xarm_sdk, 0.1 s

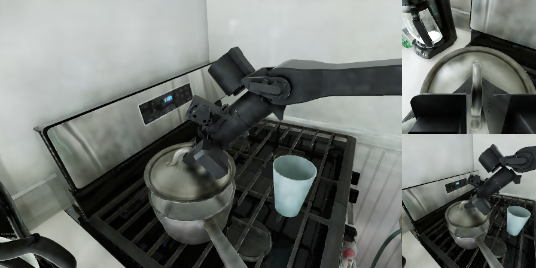R 541 60 236, 66 40 -64, 51 -86 -2, 5. Camera 293 332 496, 53 -69 -49, -82 -57 -7
arm.set_servo_cartesian([541.0, 60.3, 235.6, -178.1, -50.3, 28.9])
arm.set_gripper_position(53)

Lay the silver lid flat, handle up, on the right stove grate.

arm.set_servo_cartesian([560.0, 9.0, 241.0, -177.2, -50.3, 19.8])
arm.set_gripper_position(0)
